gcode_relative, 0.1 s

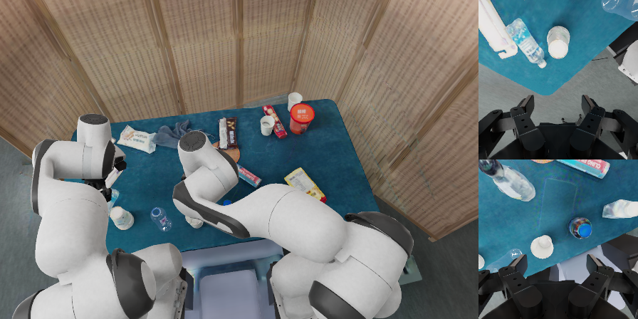R 265 67 267, 1 0 -100, -34 -94 0, 85. L 264 436 278, -30 31 -90, -71 -70 -1, 70. Camera -142 -26 1190, 50 -3 -87, -5 -100 1

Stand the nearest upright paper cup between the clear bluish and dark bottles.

T1 G91 G1 X0.0 Y0.3 Z-0.7 A0.0 B0.0 C0.0 S84.7
T2 G91 G1 X0.0 Y0.0 Z0.0 A0.0 B0.0 C0.0 S69.8
